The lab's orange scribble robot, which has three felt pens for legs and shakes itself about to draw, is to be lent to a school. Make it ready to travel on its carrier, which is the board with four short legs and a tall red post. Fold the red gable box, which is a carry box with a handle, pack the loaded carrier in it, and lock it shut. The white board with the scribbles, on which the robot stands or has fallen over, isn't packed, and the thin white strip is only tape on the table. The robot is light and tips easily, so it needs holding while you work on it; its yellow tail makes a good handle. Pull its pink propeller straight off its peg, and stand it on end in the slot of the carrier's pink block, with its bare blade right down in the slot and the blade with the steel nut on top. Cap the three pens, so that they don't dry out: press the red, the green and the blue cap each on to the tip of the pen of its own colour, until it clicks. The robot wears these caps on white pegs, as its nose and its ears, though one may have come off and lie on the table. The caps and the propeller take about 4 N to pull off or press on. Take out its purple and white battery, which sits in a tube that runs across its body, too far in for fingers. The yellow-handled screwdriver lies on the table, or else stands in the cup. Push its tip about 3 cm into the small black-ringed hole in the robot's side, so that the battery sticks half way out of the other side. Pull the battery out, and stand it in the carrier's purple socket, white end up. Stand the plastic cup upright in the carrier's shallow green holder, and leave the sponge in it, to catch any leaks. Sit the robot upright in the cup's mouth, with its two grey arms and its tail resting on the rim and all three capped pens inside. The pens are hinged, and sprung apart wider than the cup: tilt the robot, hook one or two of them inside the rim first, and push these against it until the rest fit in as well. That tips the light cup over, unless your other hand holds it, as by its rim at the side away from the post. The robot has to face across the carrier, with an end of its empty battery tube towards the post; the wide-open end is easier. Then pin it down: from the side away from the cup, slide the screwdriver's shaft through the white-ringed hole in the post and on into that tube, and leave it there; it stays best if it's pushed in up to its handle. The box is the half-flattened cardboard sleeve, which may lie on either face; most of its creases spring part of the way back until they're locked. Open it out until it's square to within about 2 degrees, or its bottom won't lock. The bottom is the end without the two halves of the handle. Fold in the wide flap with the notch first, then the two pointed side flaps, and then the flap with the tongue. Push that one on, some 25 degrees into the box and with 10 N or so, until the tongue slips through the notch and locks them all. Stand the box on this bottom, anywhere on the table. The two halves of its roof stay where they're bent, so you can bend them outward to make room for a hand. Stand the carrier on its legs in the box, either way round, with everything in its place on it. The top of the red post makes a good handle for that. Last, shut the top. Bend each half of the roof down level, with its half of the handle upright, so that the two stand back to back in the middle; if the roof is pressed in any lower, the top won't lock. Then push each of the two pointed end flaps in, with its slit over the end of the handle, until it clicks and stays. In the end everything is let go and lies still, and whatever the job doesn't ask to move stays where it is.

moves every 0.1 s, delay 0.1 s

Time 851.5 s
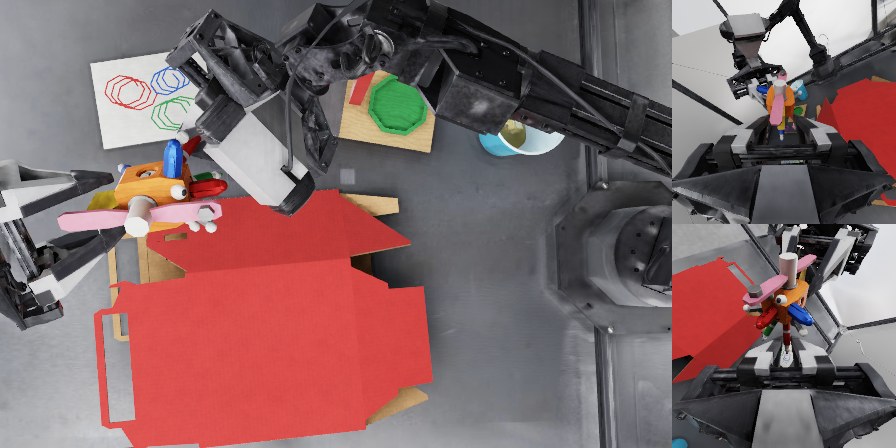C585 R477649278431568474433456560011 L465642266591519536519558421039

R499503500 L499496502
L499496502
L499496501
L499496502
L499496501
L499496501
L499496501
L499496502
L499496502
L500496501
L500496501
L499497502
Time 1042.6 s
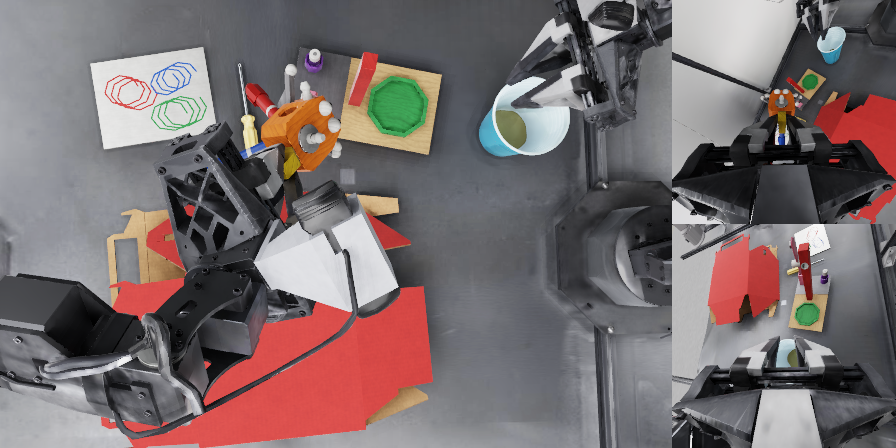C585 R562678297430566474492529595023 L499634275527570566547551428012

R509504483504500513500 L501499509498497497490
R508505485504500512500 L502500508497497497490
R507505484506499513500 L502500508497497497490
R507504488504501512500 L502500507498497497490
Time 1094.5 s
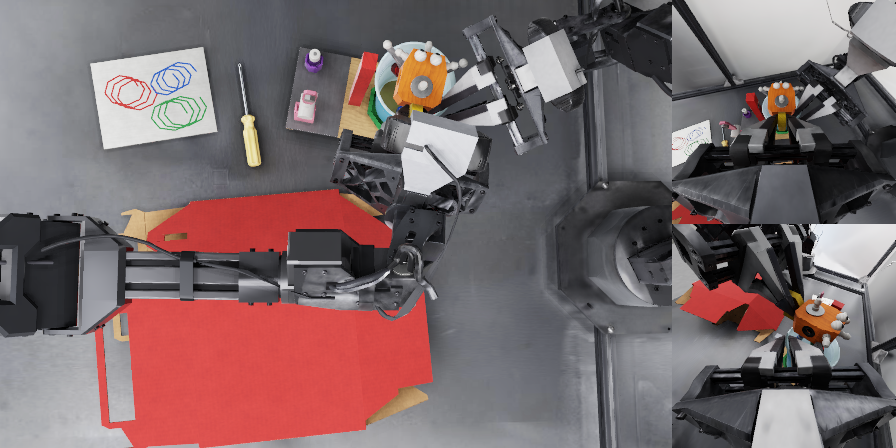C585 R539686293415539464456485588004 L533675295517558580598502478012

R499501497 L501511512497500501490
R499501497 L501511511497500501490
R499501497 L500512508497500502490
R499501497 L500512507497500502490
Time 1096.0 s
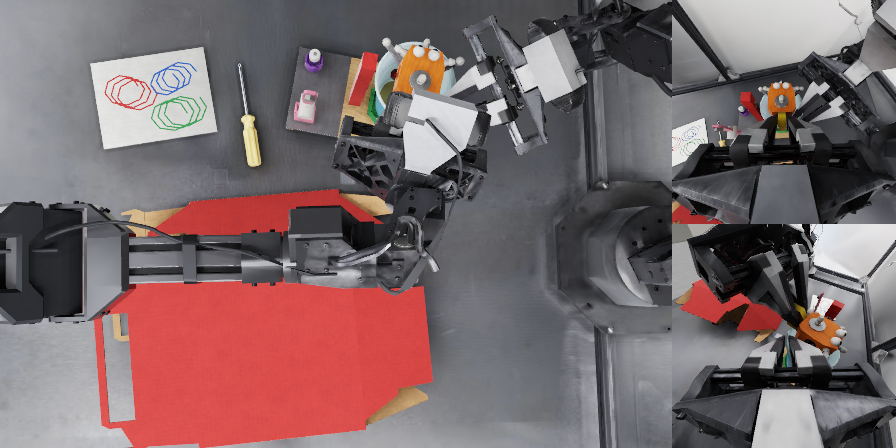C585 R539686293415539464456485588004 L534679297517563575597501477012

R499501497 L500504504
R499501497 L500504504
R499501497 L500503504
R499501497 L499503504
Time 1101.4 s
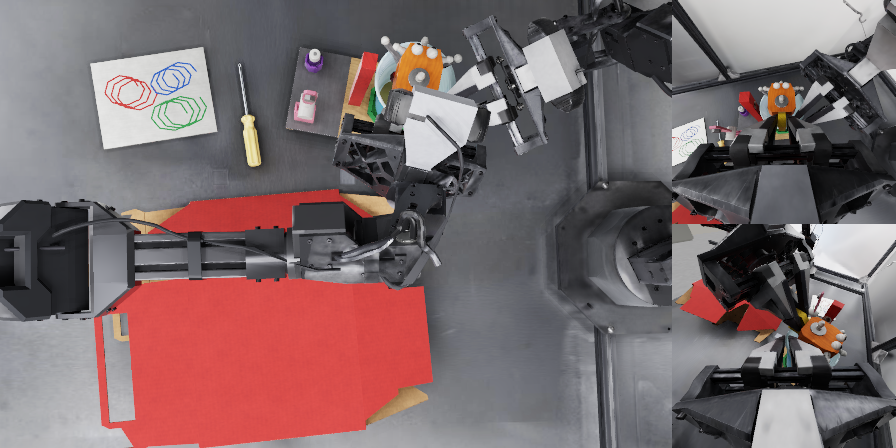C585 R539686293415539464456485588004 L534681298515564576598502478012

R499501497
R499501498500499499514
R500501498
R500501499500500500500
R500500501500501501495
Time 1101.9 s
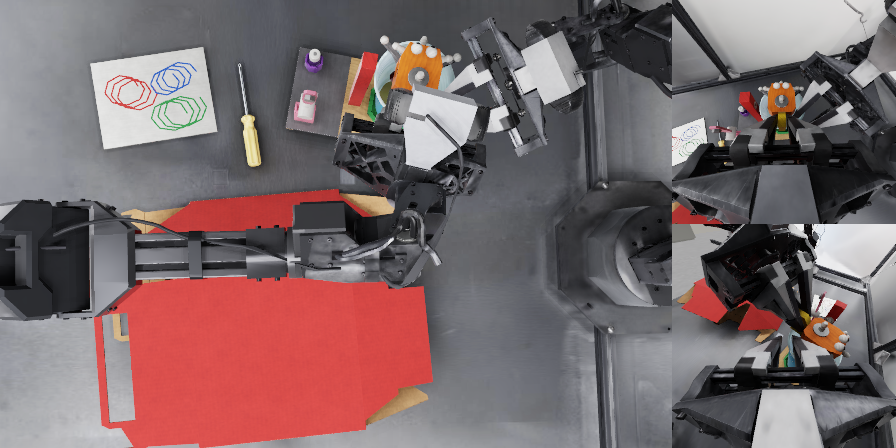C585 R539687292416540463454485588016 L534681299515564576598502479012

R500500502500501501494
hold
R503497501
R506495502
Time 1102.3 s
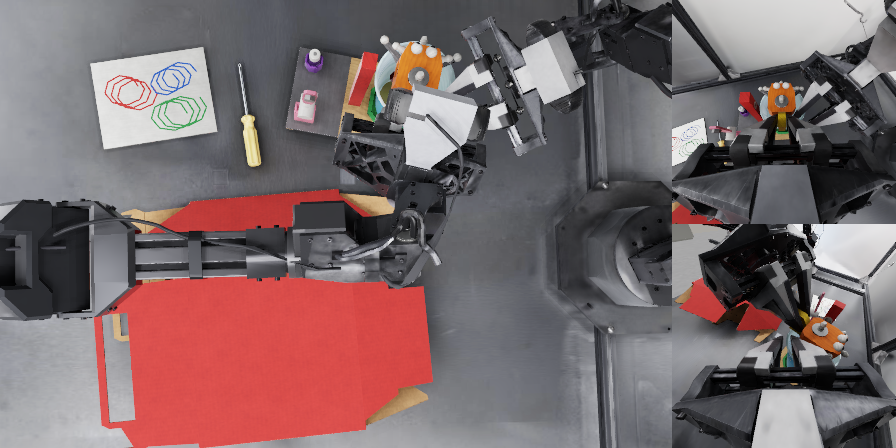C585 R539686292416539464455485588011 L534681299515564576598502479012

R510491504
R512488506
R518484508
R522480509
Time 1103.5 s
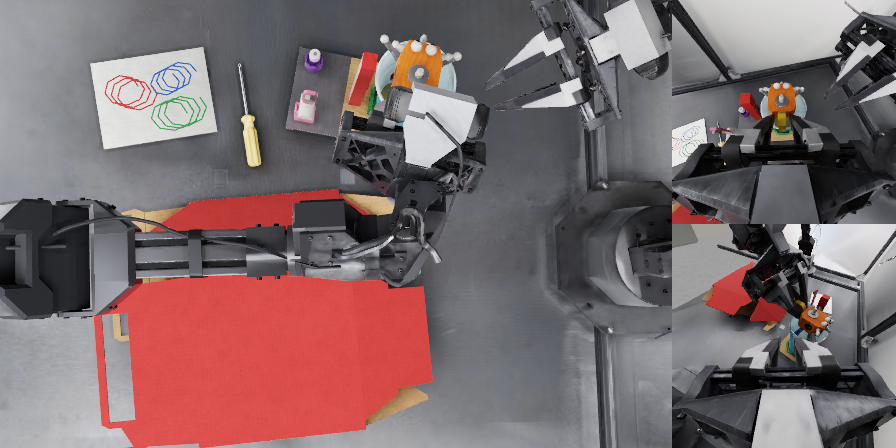C585 R556678297416540463455488588019 L534681299515563576598502479025

R498492503503501501500 L495475474
R498493503503502500500 L495471468
R495494500506506495500 L490473474498500498500
R493496497507509491500 L485478482497498498500
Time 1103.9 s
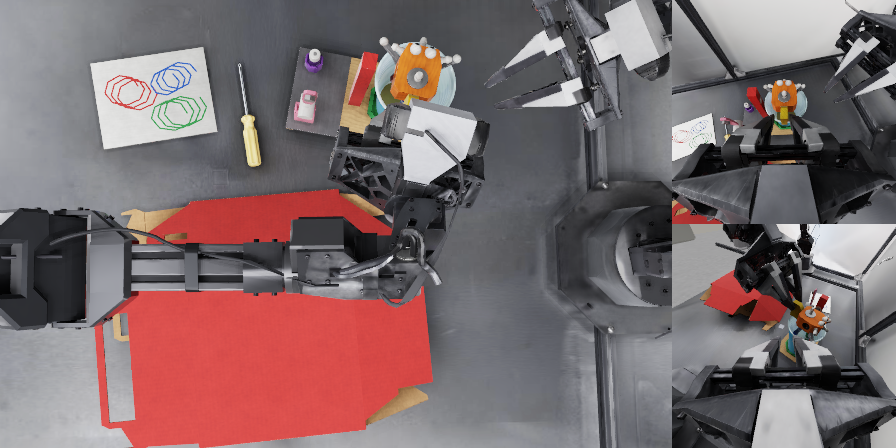C585 R556678298416542465457487589019 L531677294512564576598504481025

R491497492509511489500 L479486490496496498500
R491499490510512487500 L477492493496496498500
R490499491510512487500 L476495494496496499500
R490499491510512487500 L476497494496496499500
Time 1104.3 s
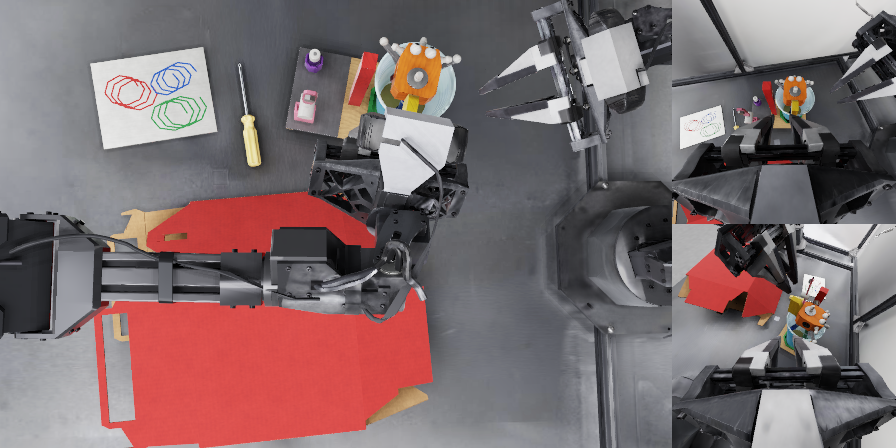C585 R553678295420557482468484593019 L525675291509566575599503486025

R490499491510512487500 L476502495496495499500
R490499491511512487500 L476503496496495499500
R491499492511512486505 L476506497496495499500
R491499492511511486505 L475509497496495499500
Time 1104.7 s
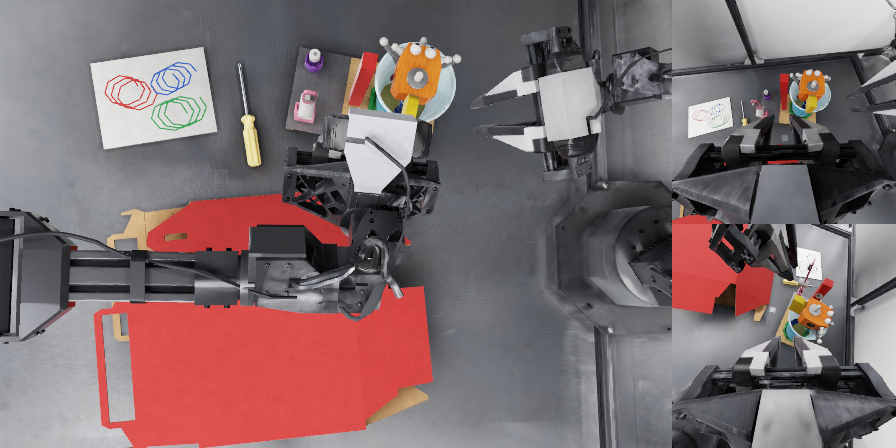C585 R551679291431572500480481596020 L517678290504569572600502493025

R490497493512511487500 L475512496496495499500
R488495494513510487500 L475514497496495499500
R487492496514509488500 L475516496496495499500
R486491496514509487500 L475519496496495500500
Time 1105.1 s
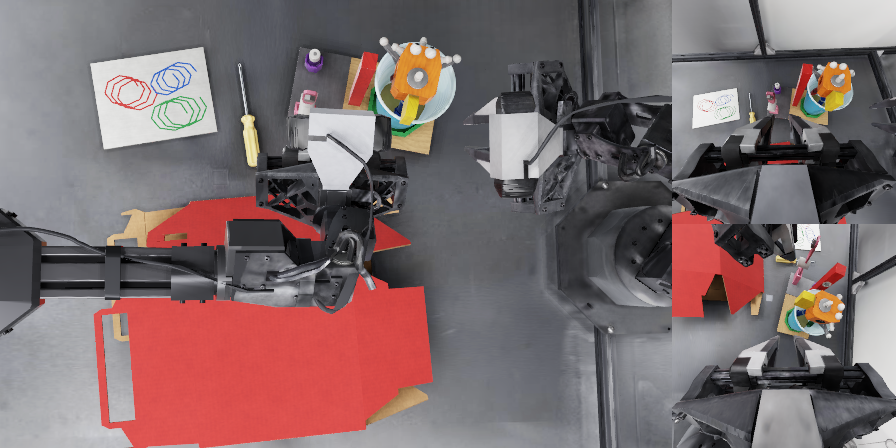C585 R549682287448584518493475597023 L509684290500572570600501499025

R486492496514509487500 L475521496496495500500
R486492495513509487500 L474524496496495500500
R486492495513509487500 L474526497496495500500
R486492495512510487500 L474528497496495500500
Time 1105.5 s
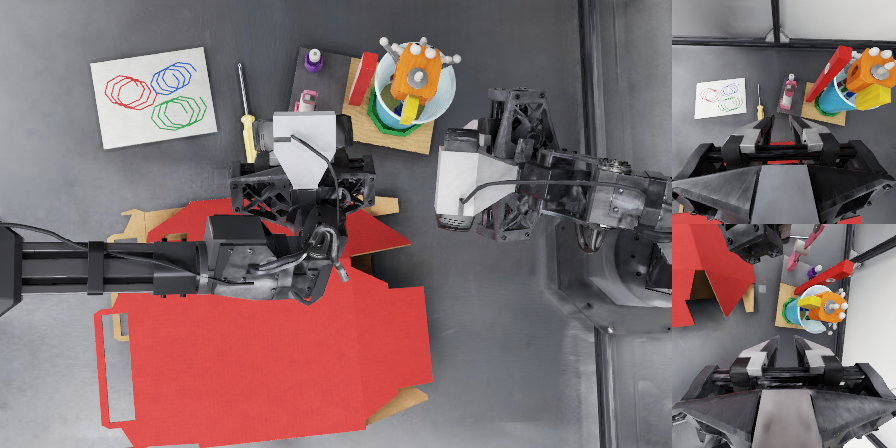C585 R547683284469589534501464593023 L501693290495574567600501506025

R486491494511510488505 L476529496496495500500
R487492494509509490505 L479527496496495500500
R488491495507507493500 L482522496496496500500
R489492496506506495500 L485518496497497500505
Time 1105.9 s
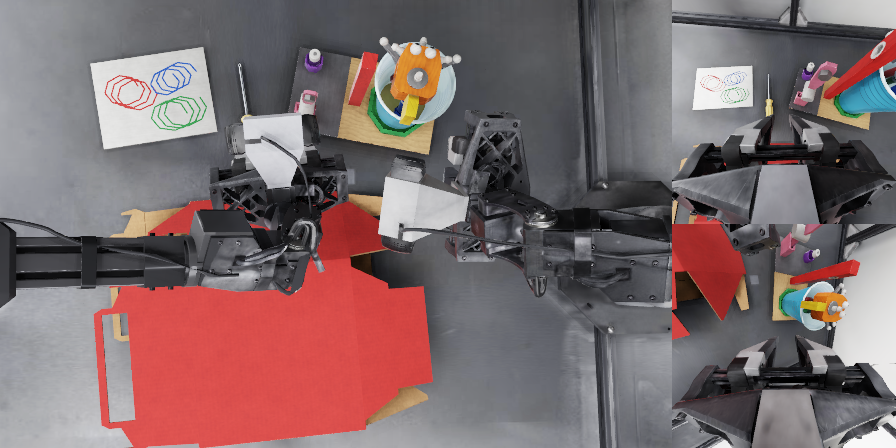C585 R545683282488588546505454589028 L495702290492576564599501512025

R490492497505505496500 L487515497498498500505
R491492497504504497500 L488513497
R491492498503503499500 L490511496498498501500
R491492498503503500500 L491508496
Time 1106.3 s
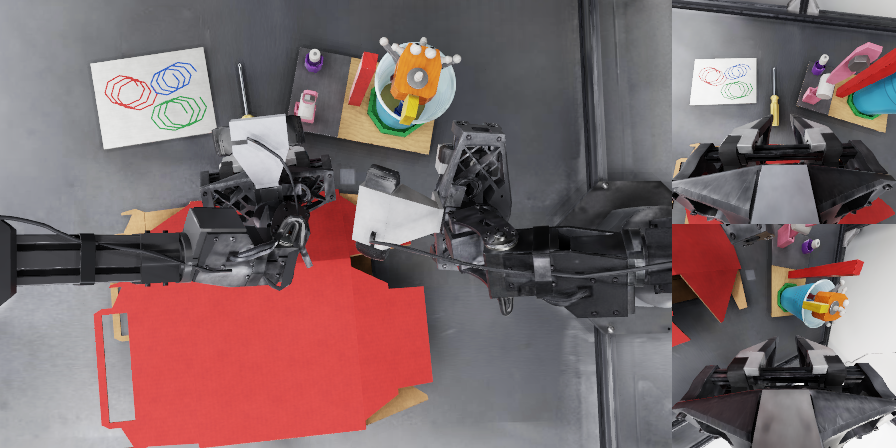C585 R544683280500586551506449586028 L491708290490578562599501515029

R492492498503502501500 L491508497
R492492498503502501500 L491509497
R491492499502502501500 L491509497499498500500
R491492499502501501500 L492509497
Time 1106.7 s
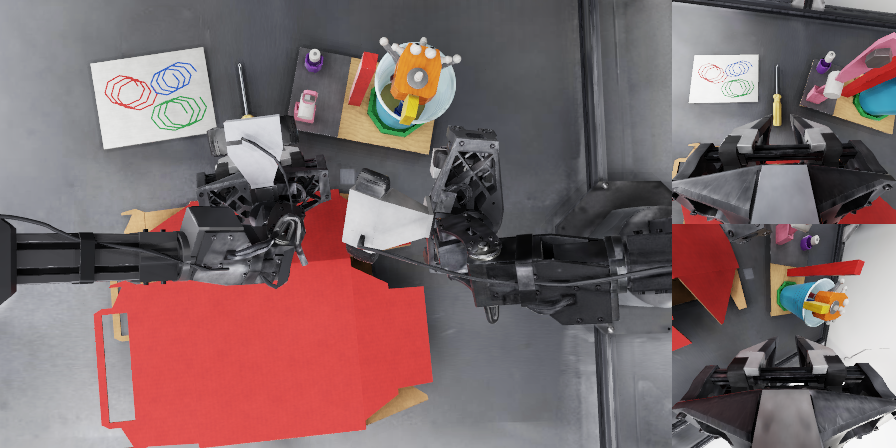C585 R543683280504585553507447584028 L489710290490579561599500516029

R492491499 L494506497
R493492499 L495504497
R493492499501500503500 L494504497
R493492500501500503500 L494504497
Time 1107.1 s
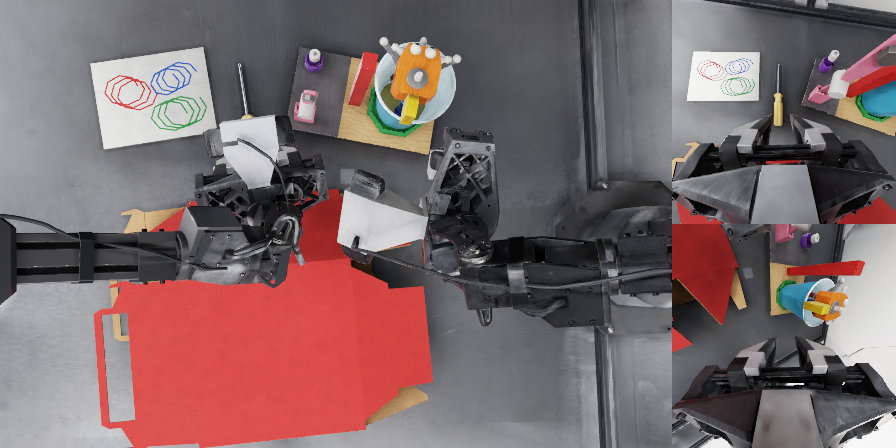C585 R543683280506584554507446584028 L489711290490579561599499517029

R492492500501500503500 L494503497
R492492500501500503500 L495503497
R493492499501500503500 L495503497
R493492499501500503500 L495503497
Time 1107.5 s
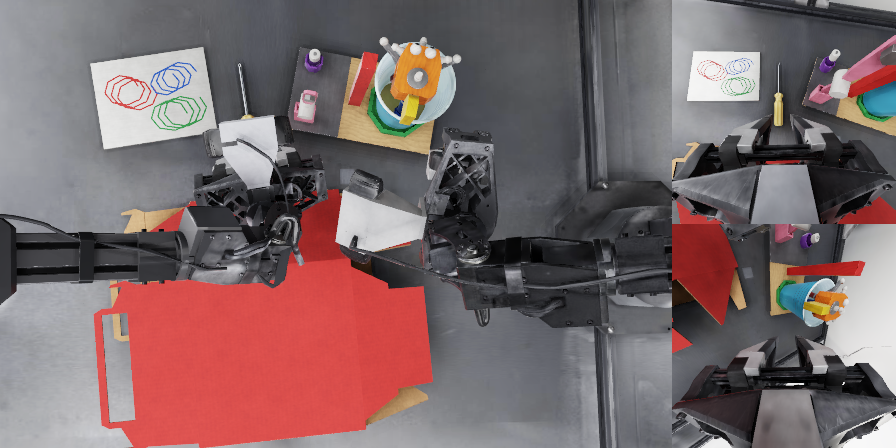C585 R543683280507584554507446584028 L489711289490579561599500517029

R493492499501500503500 L496503497
R493492500501500504500 L495503497
R493492500501499504500 L496503497
R493492500501499504500 L495503497
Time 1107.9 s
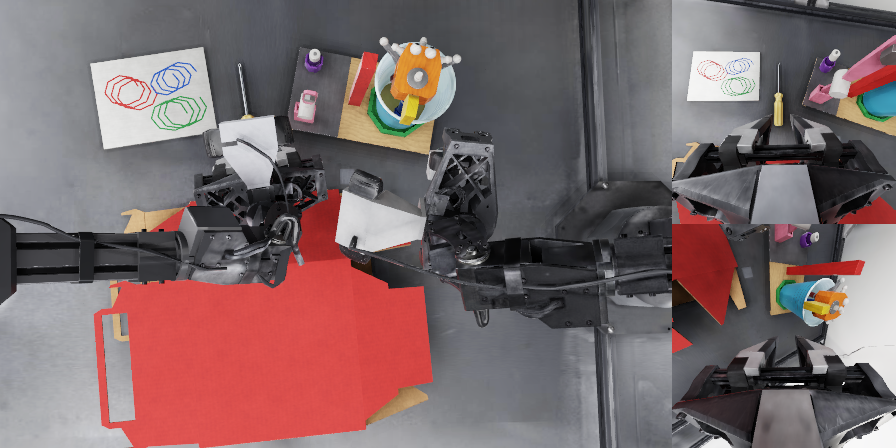C585 R543683280507584554508445583028 L489711289490579561599499517029

R494492500501499503500 L495503497
R494493499500500503500 L495503497
R494493499500500503500 L495503497
R494492500501499503500 L495503497
R494492500501499503500 L496502497
R493492500501499503500 L498501497
R494492500501500503500 L499500498
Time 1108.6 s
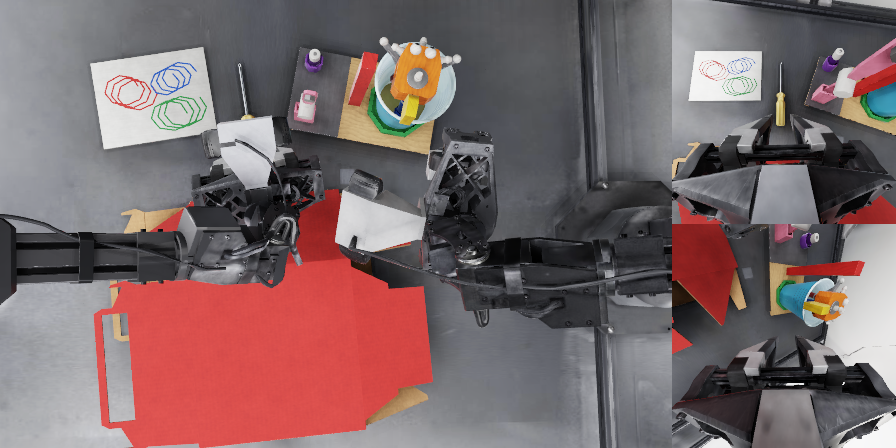C585 R543683280507584554508446584028 L488712289489579561598501517029

R494492500501500503500
R493492500501499503500
R493492500501499503500
R493492500501499503500
R494492500501500503500
R493493499500499503500
R493492500501499503500 L499505504500501500500
R493492500501499503500 L499510508
R494492500501500503500 L499511511500502500500
R493493499500499503500 L498512512
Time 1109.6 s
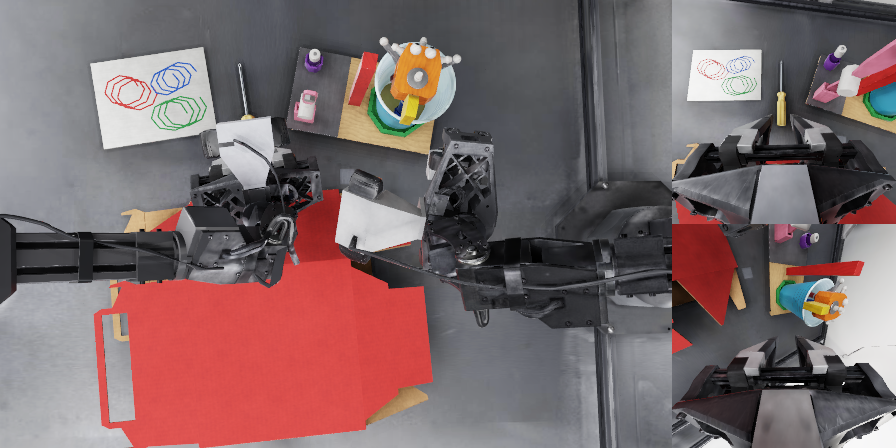C585 R543683280507584554508445583028 L487713290490579560599500516029

R493492500501499503500 L497513511
R493492500501499503500 L497513510
R494492500501500503500 L497513508
R494493499500500503500 L497513507
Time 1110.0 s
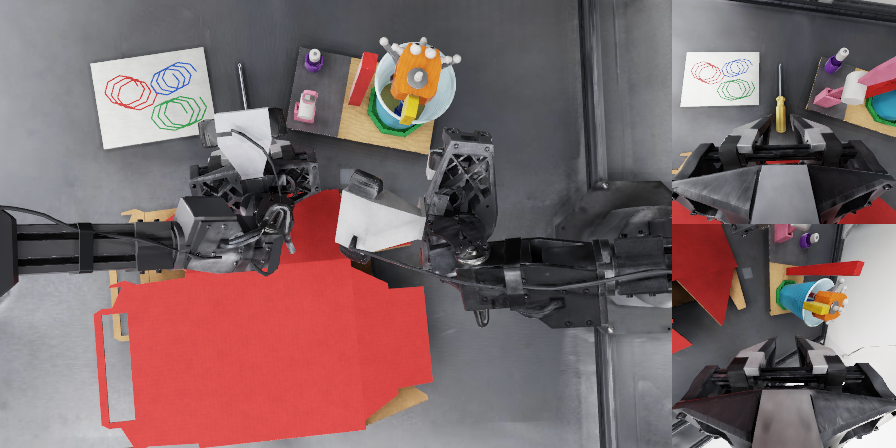C585 R543683280507584554508445583028 L487715292491579561599499515029

R493493499500499503500 L497514508
R493492500501499503500 L497513508
R493492500501499503500 L497511506
R493492500501499503500 L497509504
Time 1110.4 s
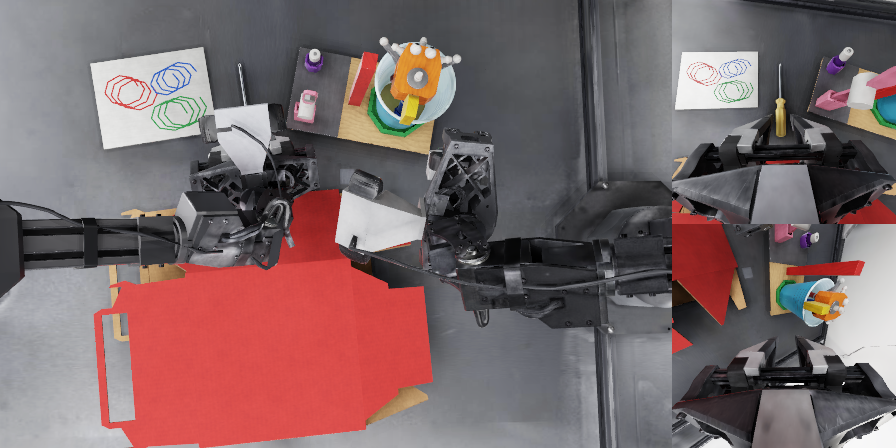C585 R543683280507584554508445583028 L487717294491579561599499515029

R494492500501500503500 L498508503500501502470
R494492500501500503500 L498507503500500502470
R493492500501499503500 L498507503500500502483
R493493499500499503500 L497507503500500502483
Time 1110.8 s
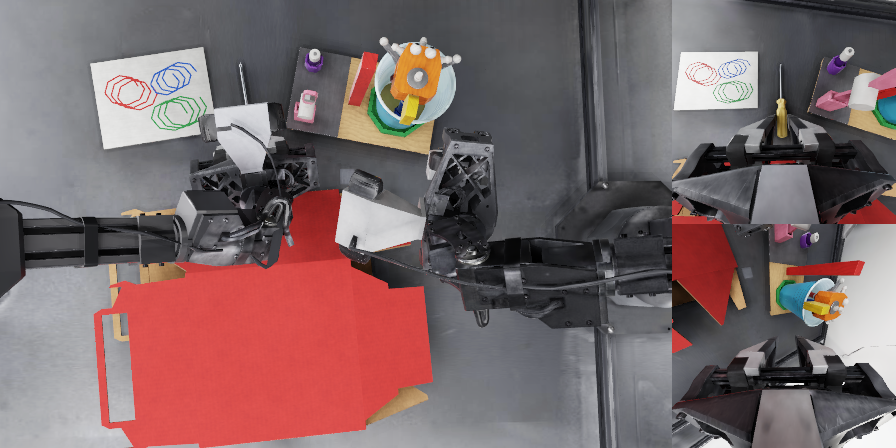C585 R543683280507584554508445583028 L487717294491579561599499515017

R493493499500499504500 L497507503500500502483
R493492500501499503500 L497507503
R494492500501500503500 L497507503
R494492500501500503500 L498507503
R494492500501499503500 L498507503
R493492500501499503500 L498507503
R493492500501499503500 L498507503
R494492500501500503500 L497507502
R493493499500499503500 L497507502
R493493499500499503500 L498507502
R493492500501499503500 L497507502
R494492500501500503500 L497507502
R494492500501500503500 L498507502
R493492500501499503500 L497507502
R493493499500499504500 L497507502
R493493499500499504500 L498507502
R494492500501500503500 L498507502
R494492500501500503500 L498507502
R494492500501500503500 L497507502
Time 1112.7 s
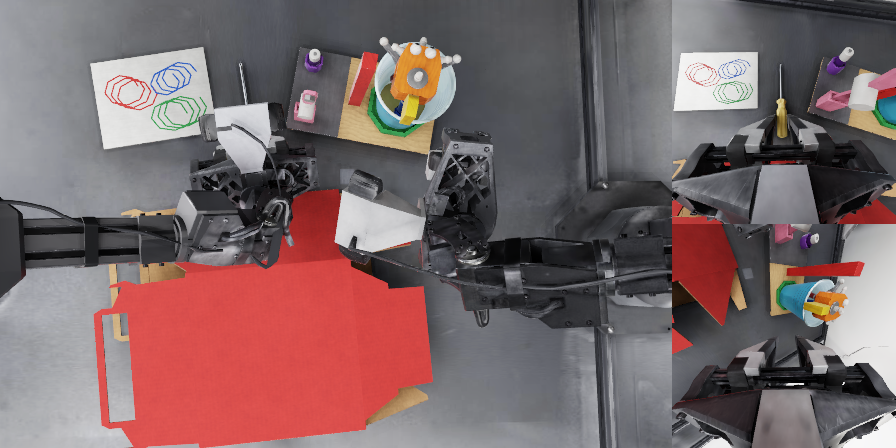C585 R543683280507584554508446584028 L487717294491579561599499515017

R494492500501500503500 L497507502
R494492500501500503500 L498506502
R493492500501499503500 L498506502
R493492499500499504500 L497507502
R493493499500499504500 L497507502
R494492500501500503500 L497507502
R494492500501500503500 L498506502
R494492500501500503500 L498506502
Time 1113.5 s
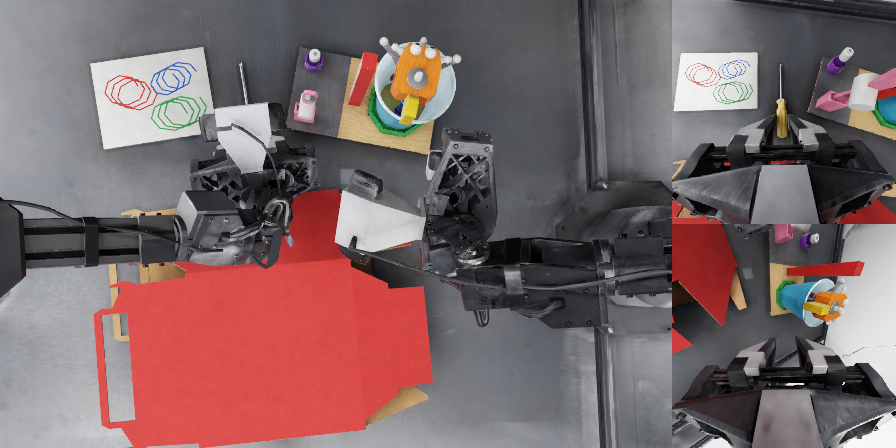C585 R543683280507584554508446584028 L487717294491579561599499515017

R494492500501500503500 L497507502499499501514
R493492500501499503500 L497507502499499501508
R493492500501499504500 L498506501499500501506
R493492500501499503500 L499503501
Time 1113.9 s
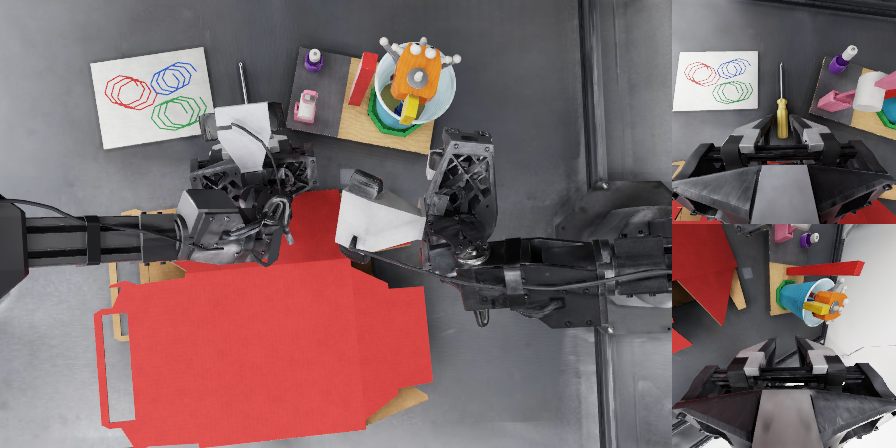C585 R543683280507584554508445583028 L487718295491579561599500515026

R494493499500500503500 L499502501
R494493499500500503500 L499502501
R493492500501499503500 L499502501
R493492500501499503500 L499502501
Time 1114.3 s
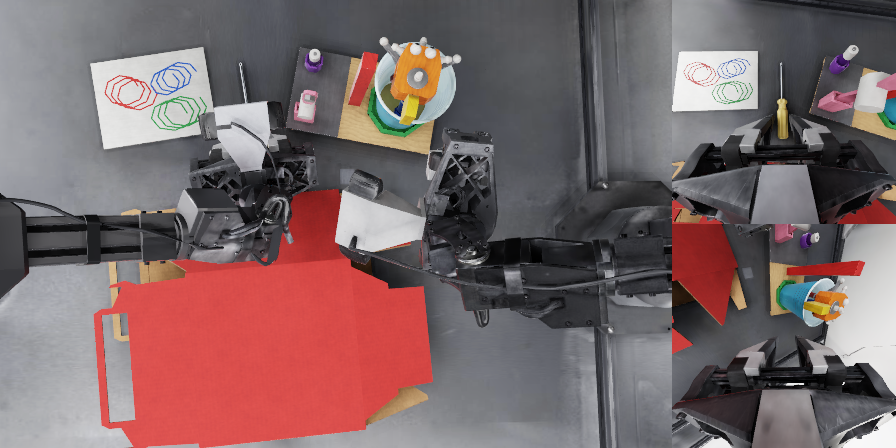C585 R543683280507584554508446584028 L487719295491579560599500515026

R493492500501499503500 L499502501
R494492500501500503500 L499502501
R494492500501500503500 L499502501
R493492500501499503500 L499502501
R493493499500499504500 L499502501
R493493499500499504500 L499502500
R494492500501500503500 L499502501
R494492500501500503500 L499502501
R494492500501500503500 L499502501
R494492500501500503500 L499502500
R494492500501500503500 L499502500
R493492500501499504500 L499502500
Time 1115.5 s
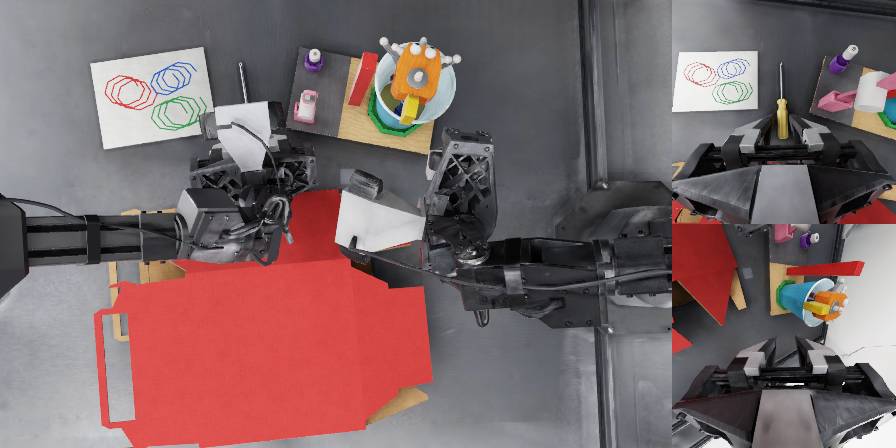C585 R543683280507584554508446584028 L487719295491579560599500515026

R493493499500499504500 L499502500
R494493499500500503500 L499502501
R494492500501500503500 L499502500
R494492500501500503500 L499502501
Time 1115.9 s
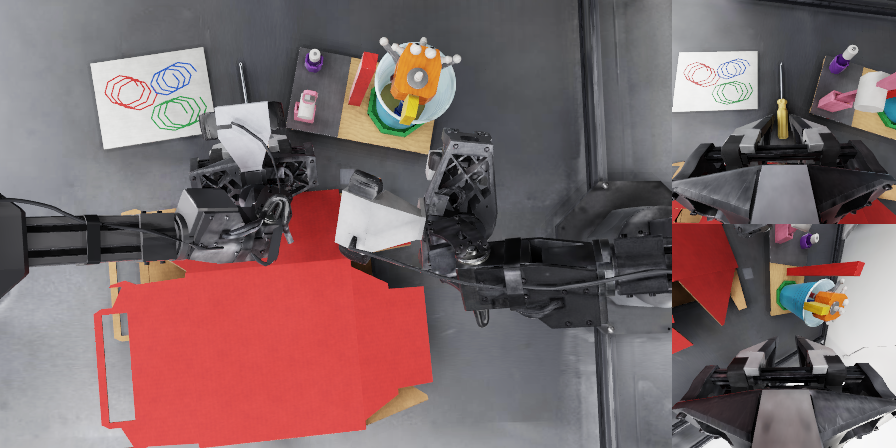C585 R543683280507584554508446584028 L487719295491579560599500515026

R493492500501499503500 L499502500
R493492500501499503500 L499502500
R493492500501499503500 L499502501
R494492500501500503500 L499502501
R494492500501500503500 L499502500
R493492500501499503500 L499502500
R493493499500499504500 L499502500
R493493499500499504500 L499502501
R494492500501500503500 L499502500
R494492500501500503500 L499502501
R494492500501500503500 L499502501
R494492500501500503500 L499501501
R494492500501499503500
R493492500501499503500 L499500500500499501474
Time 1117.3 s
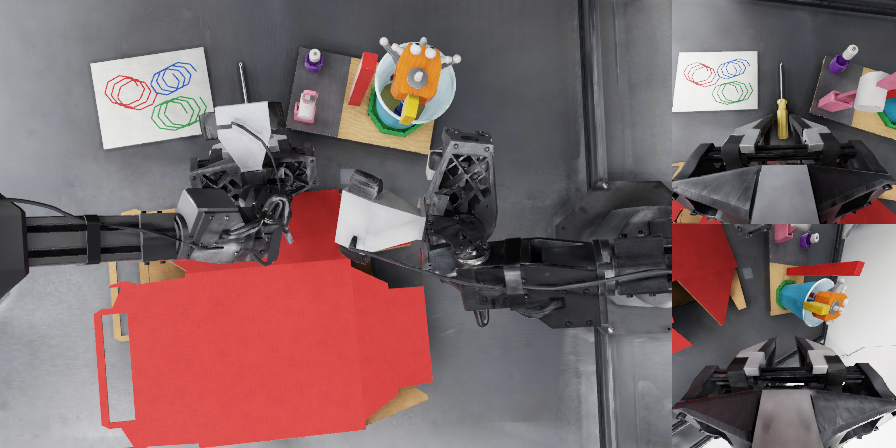C585 R543683280507584554508446584028 L487719295491579560599500515026

R493492500501499503500 L499500500500499501474
R494493499500500503500 L500500500500499500483
R493493499500499503500 L501500500500500500483
R493492500501499503500 L501500500500500500483
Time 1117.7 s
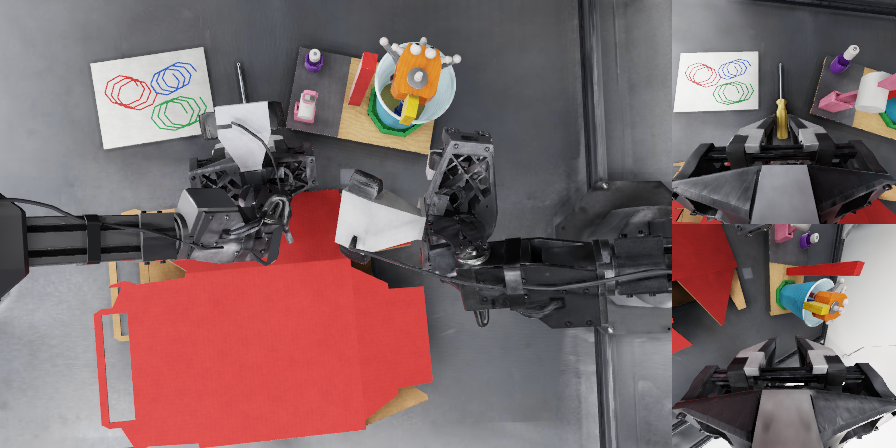C585 R543683280507584554508445583028 L486719295490579560599501515018

R493492500501499503500
R493492500501499503500
R494492500501500503500
R494492500501500503500
R493492500501499503500
R493493499500499504500
R493493499500499504500
R494492500501500503500
R494492500501500503500
R494492500501500503500
R494492500501500503500
R494492500501499503500
R493492500501499503500
R493492500501499503500
R493493499500499503500
R493493499500499503500
R494492500501500503500
R494492500501500503500
R493492500501499503500
R493492500501499503500
R493492500501499503500
R493492500501499503500
R493493499500499503500
R493493499500499503500
R494492500501500503500
R493492500501499503500 L498485500
R493492500501500503500 L494471500
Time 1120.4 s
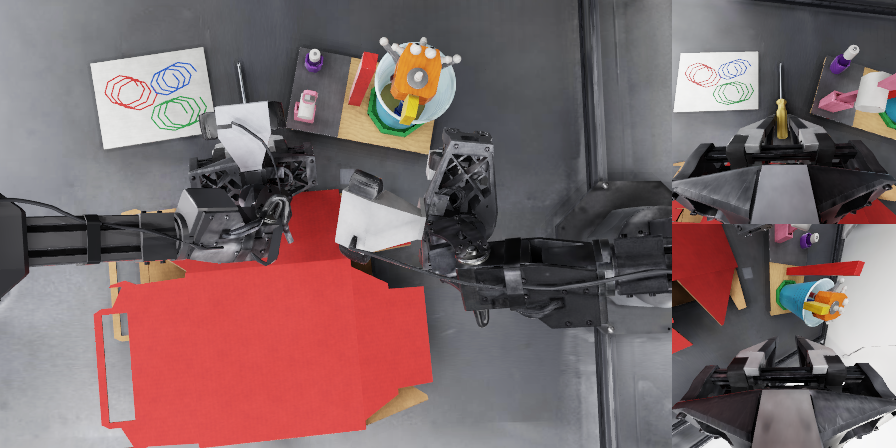C585 R543683280507584554508446584028 L486719295490579560599501515018

R493492500501499504500 L495470500
R491489500501500504500 L499463499499503498490
R488486500500500504500 L501459498497507498490
R483480501500500504500 L503454498494512498490
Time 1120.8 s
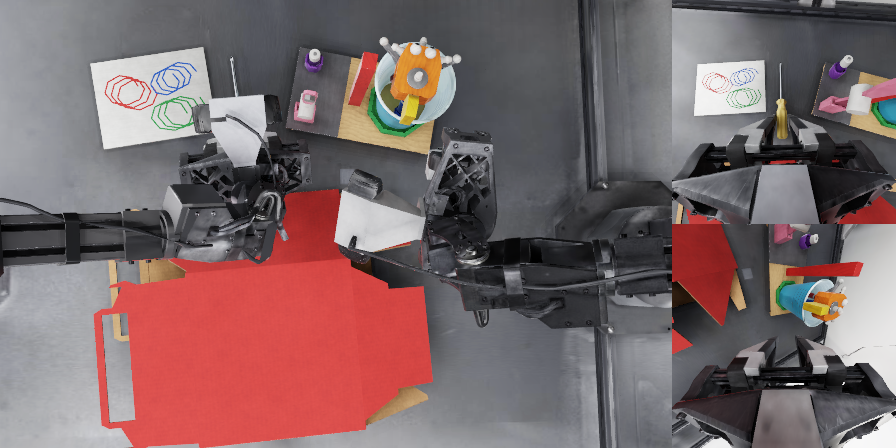C585 R542683280506584554508445583028 L484711295489580559599504512018

R480478501500500504500 L503454499492516499490
R479479502501501504500 L502457501490517499490
R480480503501501504500 L501460501489517499490
R481482504501501504500 L499463503488517498490
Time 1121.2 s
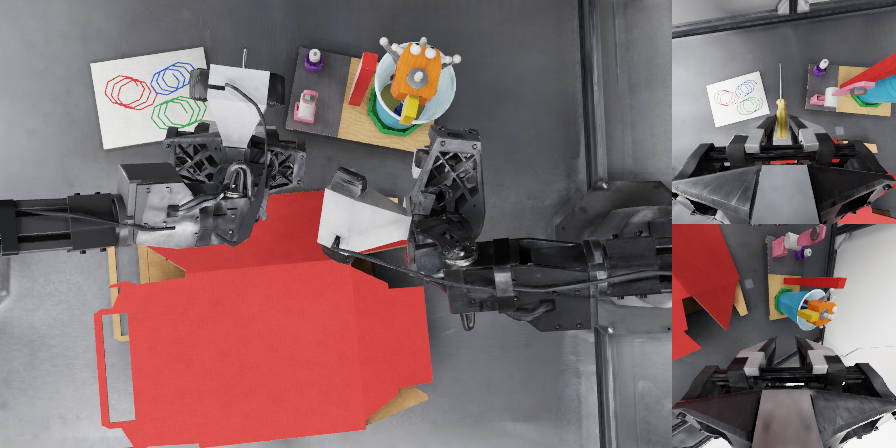C585 R537678279505584554509446583028 L484699294498586551599508490018

R481483504501501504500 L498464504488517497490
R481485504500501504500 L499465504488517496490
R481487504500500504500 L499467505488517495490
R482488504501500504500 L501468504489517494490
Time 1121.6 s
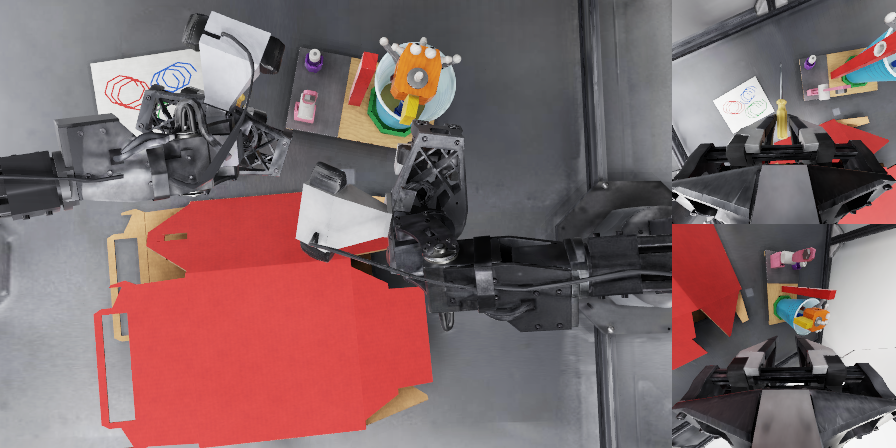C585 R532676280505584554510446583028 L482690296507593536594506466018

R483489503501501504500 L503467505489517493490
R483490503501501504500 L505467505490517491490
R483491504501501504500 L506468506490517490490
R483492505501501504500 L507470506491517489490
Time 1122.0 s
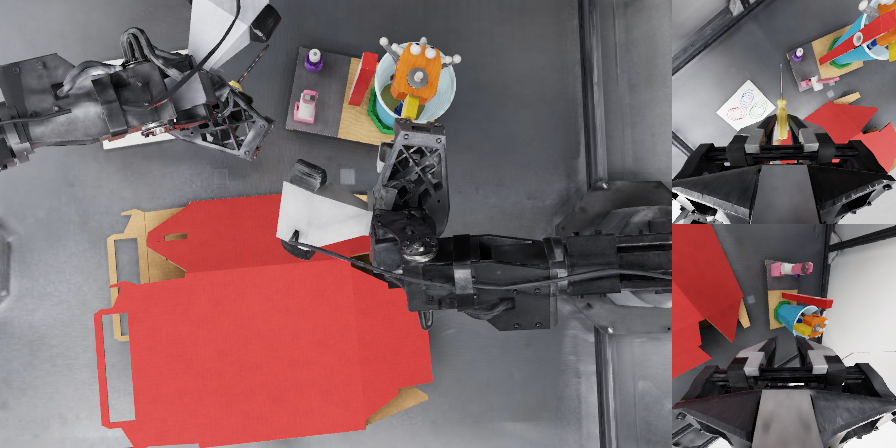C585 R528676280505584554511446583028 L481684298517597519583496445018

R484493505501501504500 L508471507492517489490
R484494504501501504500 L510472507492518488490
R484495504501501505500 L510473507492518488490
R483496504501501505500 L511476507493517487490
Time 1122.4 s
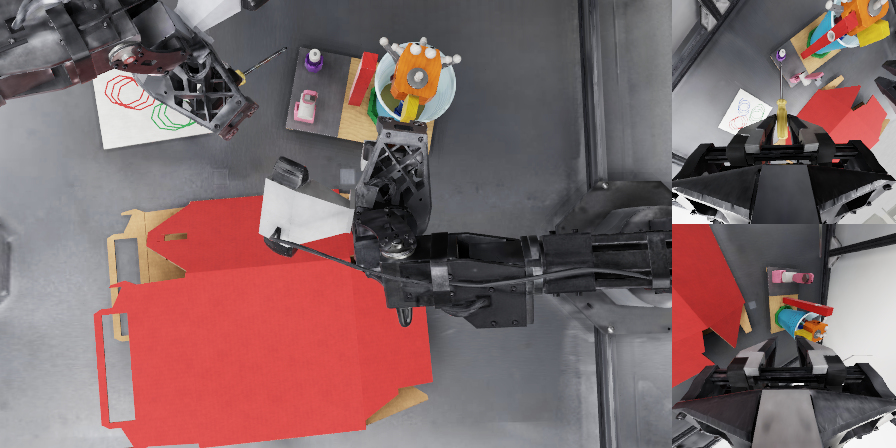C585 R524677281505584554511446583028 L481678300528596503567483428018

R483496504501501505500 L512480508493517487490
R484497504501501505500 L513485508493517487490
R484497504501501505500 L513489509493517487490
R484498505501501505500 L514491510493517487490
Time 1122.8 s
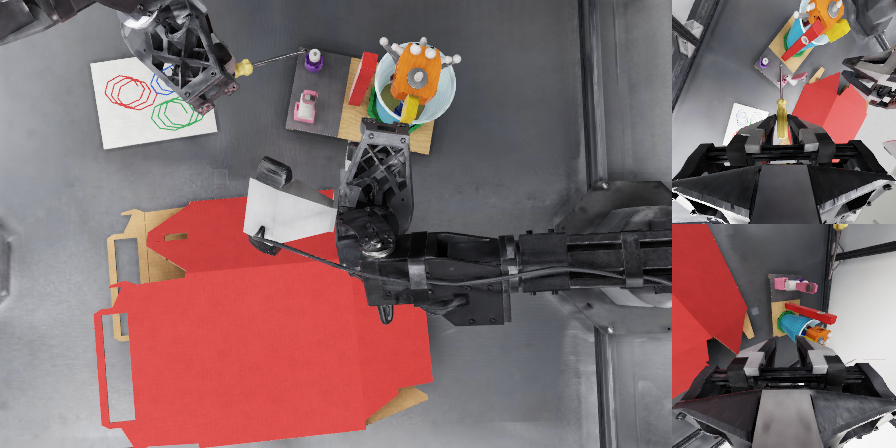C585 R520680281505584554512446583028 L483674303538591487545469417018

R484499504501501505500 L514493510493517486490
R484500504501501505500 L513497510492517486490
R484500505501501505500 L513499511492516485490
R485500504501501505500 L513502510492515486490
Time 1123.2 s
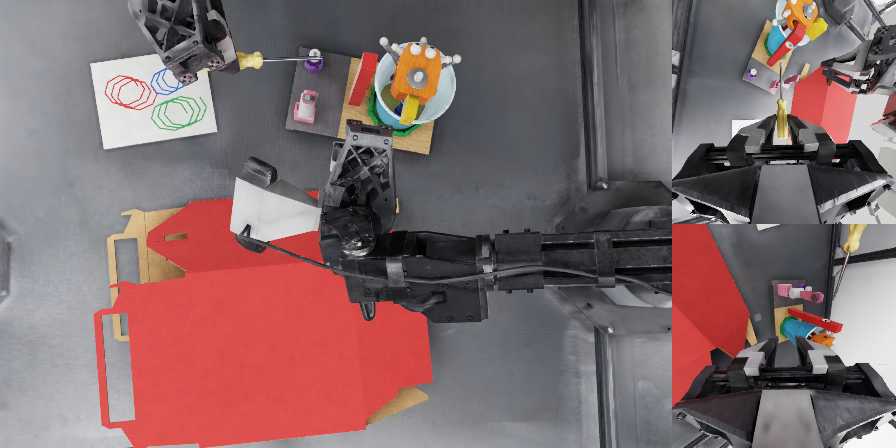C585 R517684281505584554513446583028 L485676307546584469520457412018

R486499504501501506500 L512502508493513487490
R487497504501501505500 L511501506494510489490
R488495503501501505500 L509499505495508490490
R490493504501501505500 L508497504496506491490
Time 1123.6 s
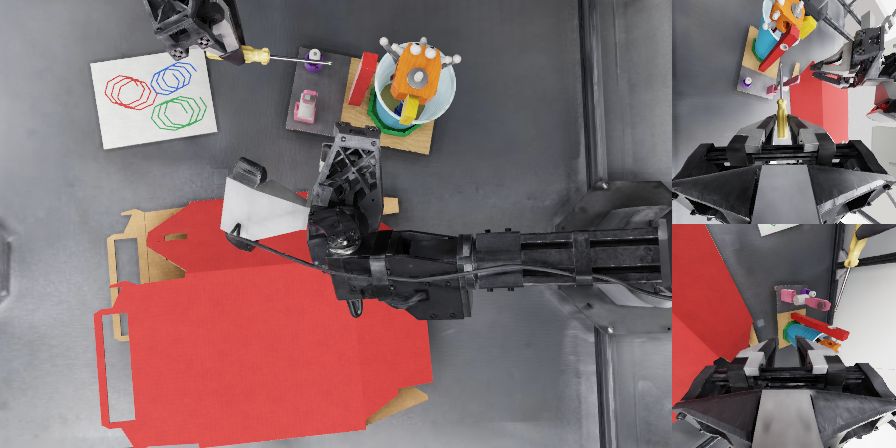C585 R515687282504584554514446583028 L487680309549575455501448414018

R490493504501501505500 L508497504497505492490
R490492504501500505500 L508497504497505492490
R490493504501500504500 L508497504497505492490
R490492503501501504500 L508497504497505493490
